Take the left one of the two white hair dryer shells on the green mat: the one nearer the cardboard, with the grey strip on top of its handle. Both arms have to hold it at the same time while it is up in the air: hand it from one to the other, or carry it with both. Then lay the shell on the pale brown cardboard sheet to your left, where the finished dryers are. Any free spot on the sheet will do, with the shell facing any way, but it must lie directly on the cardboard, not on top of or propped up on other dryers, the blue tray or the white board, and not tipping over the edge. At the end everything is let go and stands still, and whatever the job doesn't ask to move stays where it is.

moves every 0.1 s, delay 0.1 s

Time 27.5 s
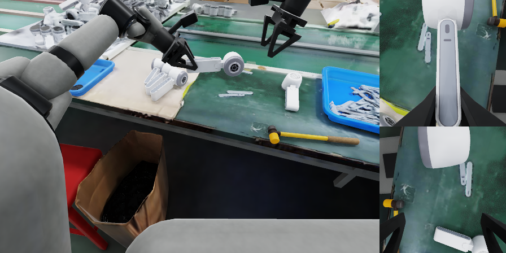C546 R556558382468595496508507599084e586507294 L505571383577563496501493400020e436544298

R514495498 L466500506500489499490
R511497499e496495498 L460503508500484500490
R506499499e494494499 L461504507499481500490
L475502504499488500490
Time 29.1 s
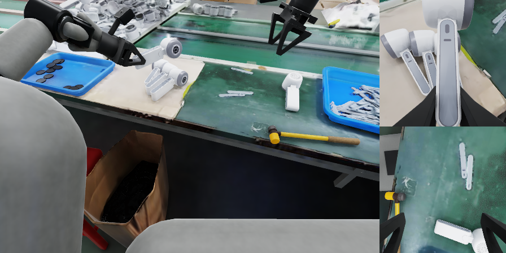C546 R559557381468595495507508599084e584504293 L460570393559562551570492429020e420544283

L474503503500488500490
L469502505499483500490
L476502504499488500490
L475503504500488500490
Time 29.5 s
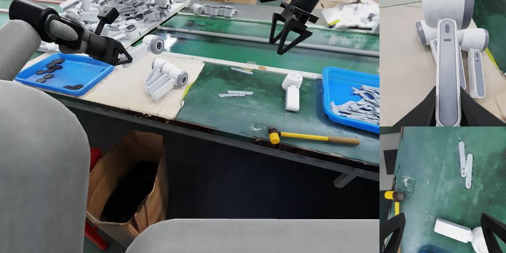C546 R560557382469595495507507599084e583504293 L450570394549563561581492442020e419546281

Re494497500 L468504505500484500490
Re493496500 L474504504499487501490
L482516502499491500490
R498498501 L480525503500489500490
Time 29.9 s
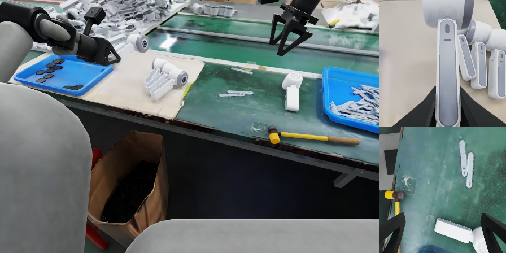C546 R560557381469595495507508599084e582503293 L441572396538563568590492457020e418549280

L479529503499489500490
L489532503500494499490
L494531503501497499490
L495529502
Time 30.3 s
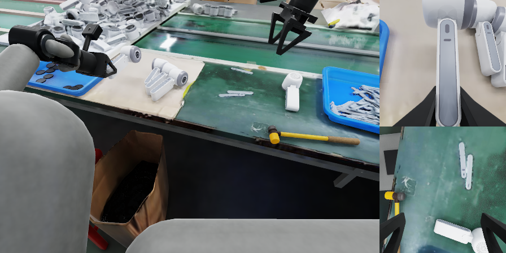C546 R559557382469595495507507599084e582503293 L436584397532563571594491466020e419554279

L496520500
L498516500
L499515501
L499514501
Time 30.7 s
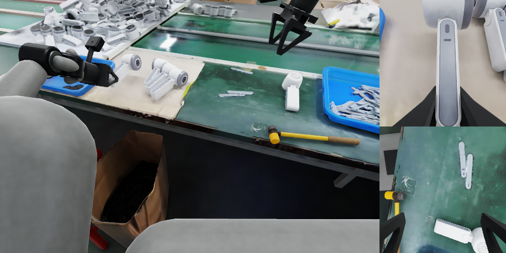C546 R560557382469595495507507599084e582503293 L435591397531563571594492467020e419558279

L499514500
Re495497500 L500511500
Re494497500 L500506501
L500506501
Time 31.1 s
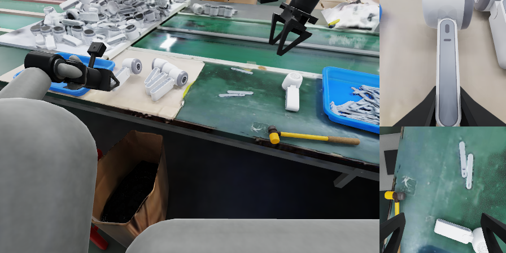C546 R560557382469595495507508599084e581503293 L434595397531563571594492467020e420559278

R499498500 L500507501
L501509500
L500510499
L500507500
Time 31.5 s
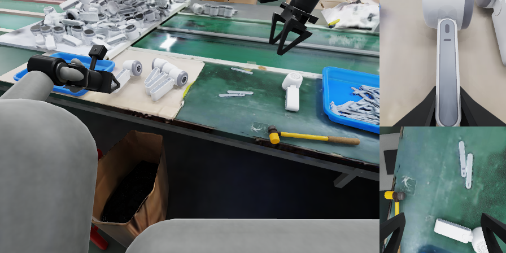C546 R560557382469595495507507599084e581502293 L434597397530563571594492467020e420560278

L500503500
hold
hold
hold
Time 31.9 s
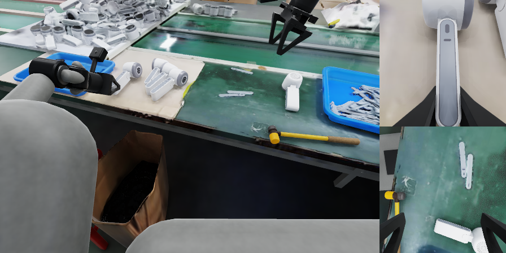C546 R560557381469595495507508599084e581502293 L434598397530563571594492468020e420561278

hold
hold
hold
hold
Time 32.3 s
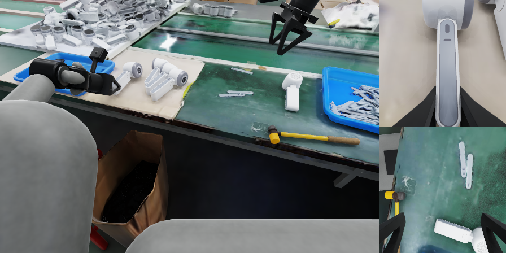C546 R560557382469595495507508599084e581502293 L434598397531563571594491467020e420561278

hold
L500500500500499500536
L500500500500499500536
L501500500500500500530
L499500500500499500510
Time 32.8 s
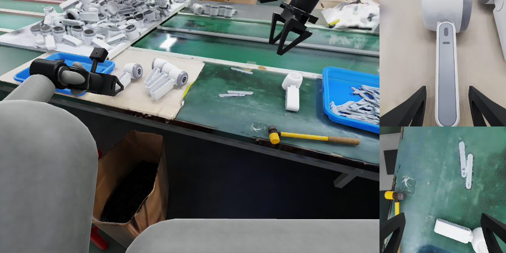C546 R560557382469595495507508599084e581502293 L434599397531563571594491467054e420561278

hold
hold
hold
L498487495
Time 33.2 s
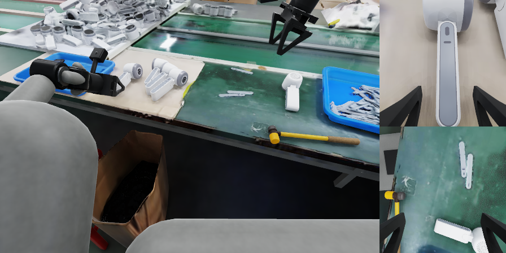C546 R560557382469595495507508599084e581502293 L434599397530563572594492467055e419560277

L496475490
L492464487
L490459487
L493463489
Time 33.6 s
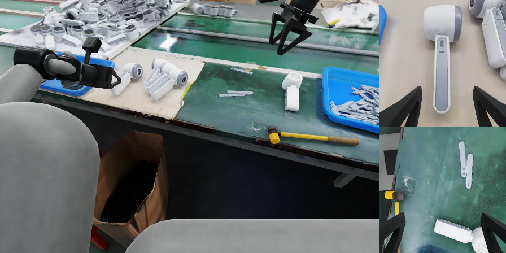C546 R560557382469595495507508599084e581502293 L433585393531562572594490467055e417557275

L494468491
L497480495
L498491499
hold
